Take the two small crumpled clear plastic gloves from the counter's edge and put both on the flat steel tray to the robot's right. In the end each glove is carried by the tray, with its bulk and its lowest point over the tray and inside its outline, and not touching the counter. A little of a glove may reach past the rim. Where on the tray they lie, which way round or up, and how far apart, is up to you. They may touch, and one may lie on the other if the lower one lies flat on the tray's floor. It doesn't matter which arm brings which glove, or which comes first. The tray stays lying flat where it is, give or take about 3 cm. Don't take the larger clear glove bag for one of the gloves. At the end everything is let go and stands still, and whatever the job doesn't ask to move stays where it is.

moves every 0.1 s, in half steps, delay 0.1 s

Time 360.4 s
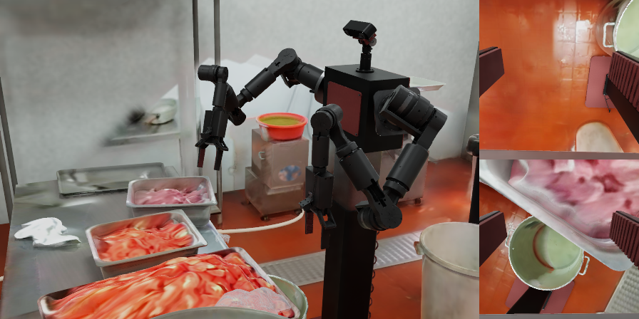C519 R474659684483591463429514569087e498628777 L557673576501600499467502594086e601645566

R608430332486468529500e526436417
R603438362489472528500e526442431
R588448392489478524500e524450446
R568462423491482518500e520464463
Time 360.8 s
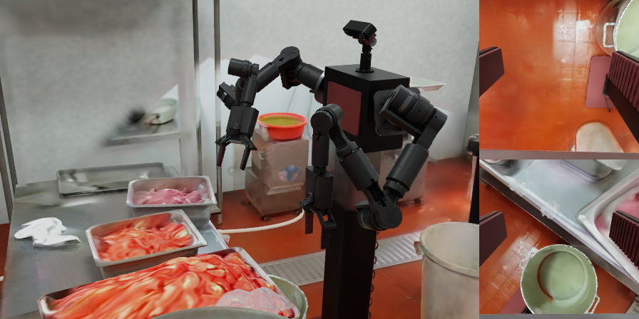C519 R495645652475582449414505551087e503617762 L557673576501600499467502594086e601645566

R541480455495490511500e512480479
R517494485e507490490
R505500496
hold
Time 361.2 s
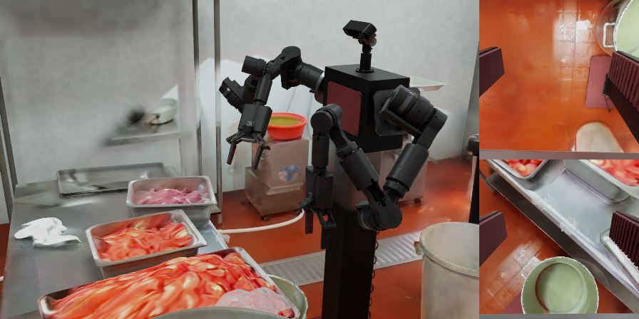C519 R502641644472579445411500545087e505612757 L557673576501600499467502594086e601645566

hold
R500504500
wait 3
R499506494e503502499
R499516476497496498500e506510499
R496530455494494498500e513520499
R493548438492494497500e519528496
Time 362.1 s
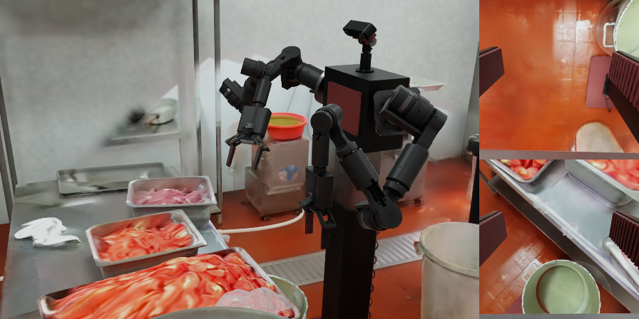C519 R501642640473578443410501544087e506613757 L557673576501600499467502594086e601645566

R492562425489492498500e527536496
R491576420488492500500e531542496
R488588420487494501500e535544497
R489598426487492501500e537544498
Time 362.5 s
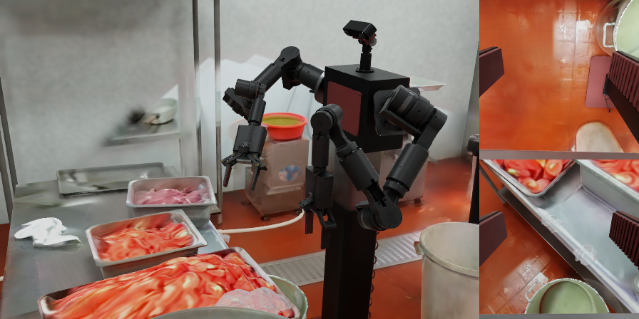C519 R499655624477573436408505539087e511620756 L557673576501600499467502594086e601645566

R492604435488492504500e539544499
R495604446489494505500e539540499
R499600458491494506500e539536499
R503592471493494507500e536532500
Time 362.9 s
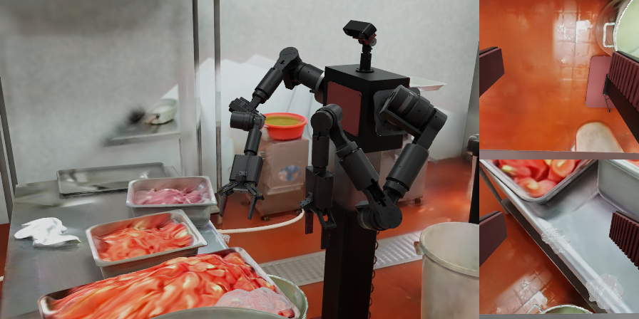C519 R496674611478566428406504533087e519629756 L557673576501600499467502594086e601645566

R504578479495496508500e531526501
R506560487497498505500e522518500
R507536493498498503500e514510500
R504514498e506506502
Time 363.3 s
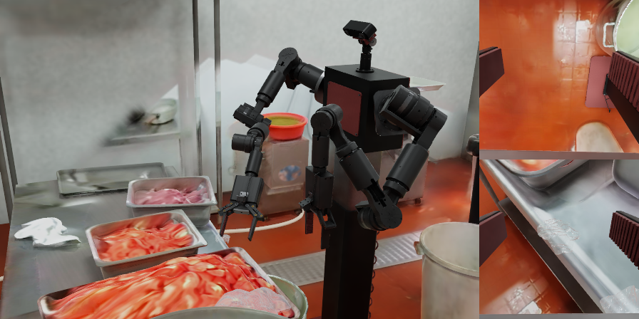C519 R497688607476562425405501531087e524633756 L557673576501600499467502594086e601645566

R503504499
hold
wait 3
R497510498500500500487
R496520495500498500487
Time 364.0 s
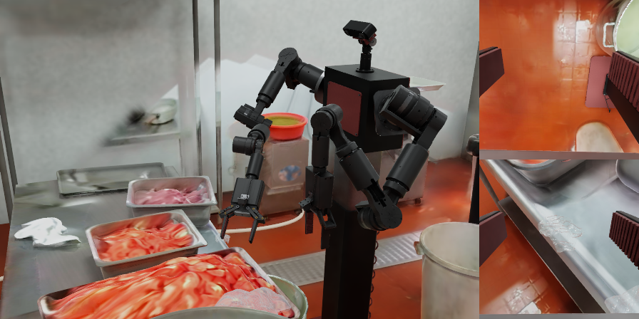C519 R497690607476561425405500530085e525634756 L557673576501600499467502594086e601645566

R496524492501500498490
R496524492
R498522492e494482491
R497524493e491482492
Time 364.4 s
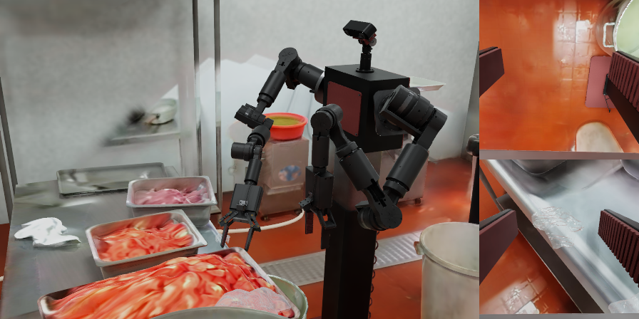C519 R496695605477562425405500530072e526632754 L557673576501600499467502594086e601645566

R494518494
R496516495
R499508497500500500460
R502502497498500499460
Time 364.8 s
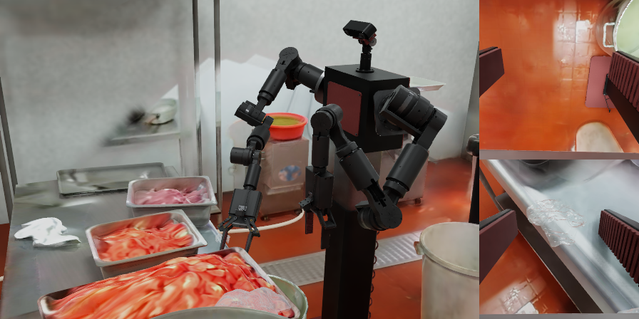C519 R495698604476562425404499530068e526630752 L557673576501600499467502594086e601645566

R500500500498500499460
R502500501500500500477
R501504503501500498482
R500502500500500500482
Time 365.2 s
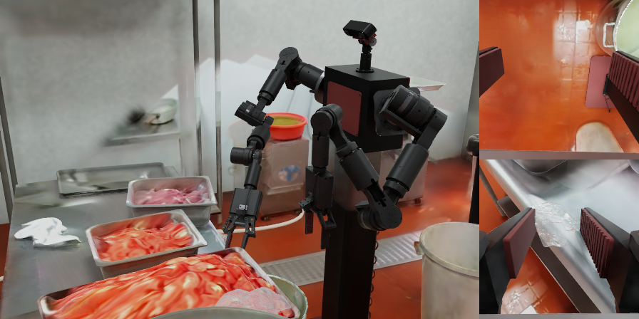C519 R496697603477561424404500529041e526630752 L557673576501600499467502594086e601645566

R499502502500500500482
R502492504
R502482508
R502478511
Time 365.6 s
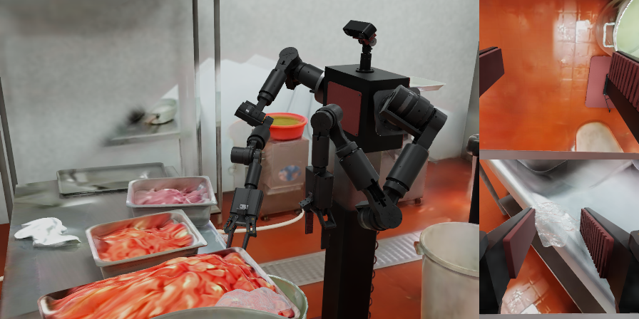C519 R497697604478561424404501529041e525630753 L557673576501600499467502594086e601645566

R502476508e474496514
R502476508e473492511
R501474510
R502474508
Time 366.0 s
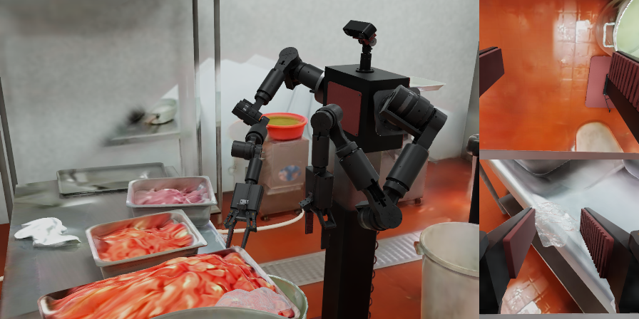C519 R497693606477562425404501529041e521630756 L557673576501600499467502594086e601645566

R502476508
R502478508
R502476508
R501484506e484490506
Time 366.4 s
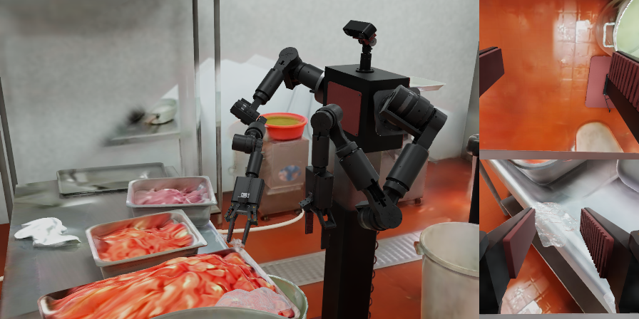C519 R498688608478562424404501529041e519631758 L557673576501600499467502594086e601645566

R499494502e489490502
hold
hold
hold
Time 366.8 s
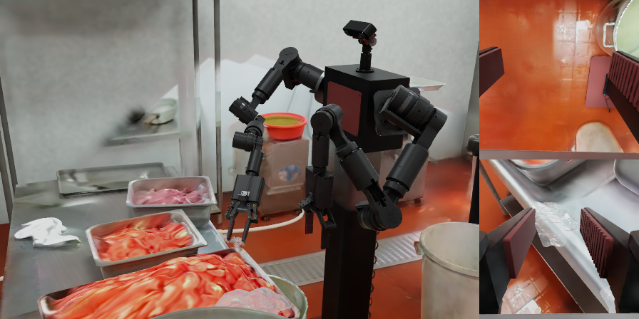C519 R498687609477562425404500529041e517630759 L557673576501600499467502594086e601645566

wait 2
R496494502e499500502
R481482511499504497490e495506508
R456464524500508493490e491514518
R426448540498512492490e487522527
R396434560495518489490e481528540
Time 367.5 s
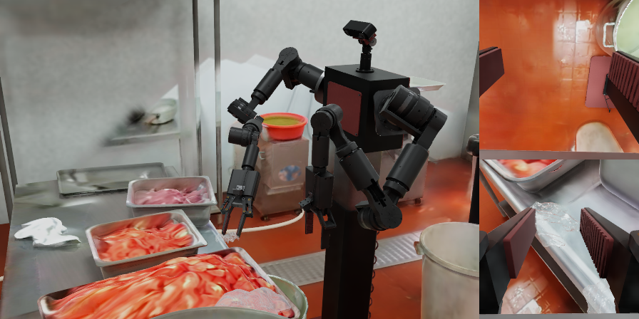C519 R492682612476562425405503532041e515632761 L557673576501600499467502594086e601645566

R370424584496520492490e476530547
R347416612496524495490e476532551
R333414637497526498490e477532557
R330416661499526502490e476530558
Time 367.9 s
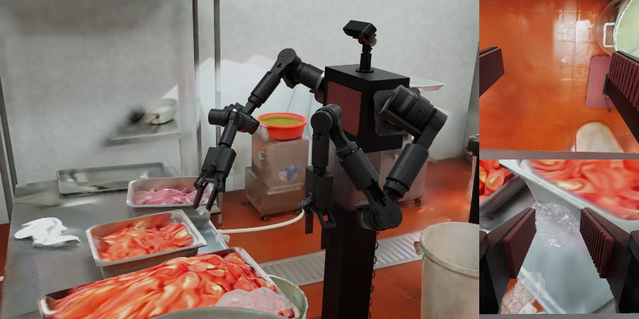C519 R466666631469561427411509545041e511637770 L557673576501600499467502594086e601645566

R336420677499528504490e478526559
R351428682501528506490e480524559
R376440677504526508490e484520554
R404450657504522508490e485516548
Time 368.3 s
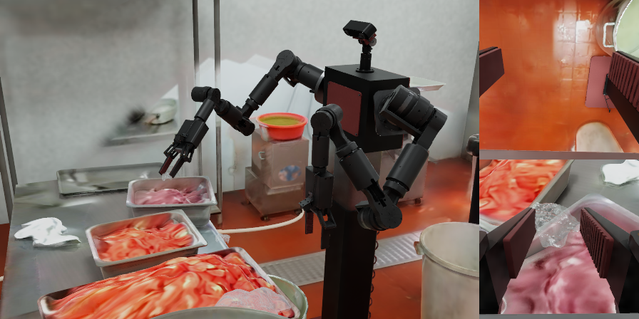C519 R434650665454561435421505561041e507642782 L557673576501600499467502594086e601645566

R431464622503516507490e491512539
R460478575501510506490e495508526
R485492531e498504511
R497500508
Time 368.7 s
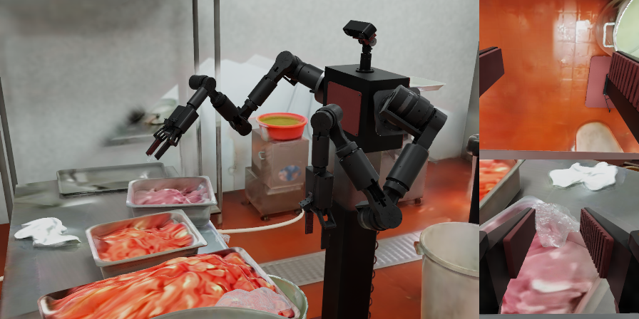C519 R422644687445560441427500569041e505645789 L557673576501600499467502594086e601645566

hold
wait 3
R469532530502504497490e499506516
R395612613507514490490e504526555
R325698722508526484490e512544601
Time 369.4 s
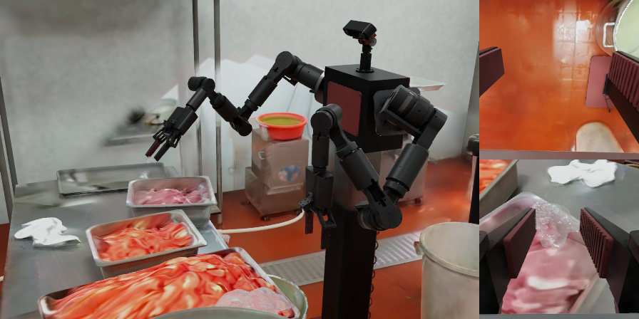C519 R417649691445561443428501569040e505646792 L557673576501600499467502594086e601645566

R381644670505522489490e511532574
R389646712507526490490e515528582
R379658767507530493490e519528599
R420616701504526493490e514518569
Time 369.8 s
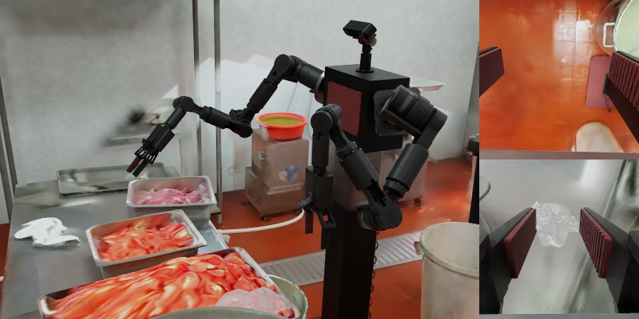C519 R389681733441567455441501580040e507652807 L557673576501600499467502594086e601645566

R465558616504514498490e510510540
R484524554e504504519
R492514526
hold
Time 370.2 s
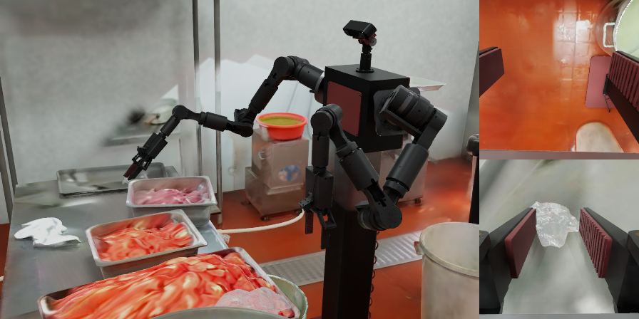C519 R381694758438570464449500586039e509655817 L557673576501600499467502594086e601645566

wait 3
R501504498
R500510500
R500512500
R500514500
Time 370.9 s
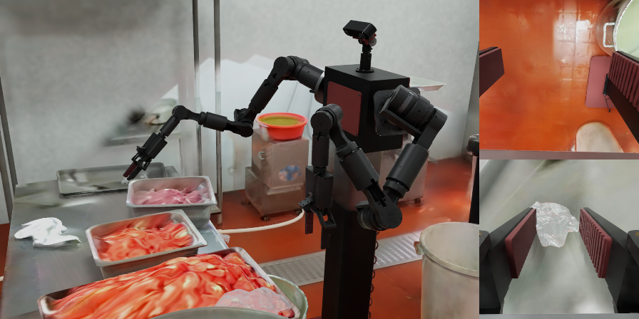C519 R380694757438570464449499586039e509655817 L557673576501600499467502594086e601645566

R500508500500500500529
R502504501500500500530
R502502501500500500526
R500502500498500499507
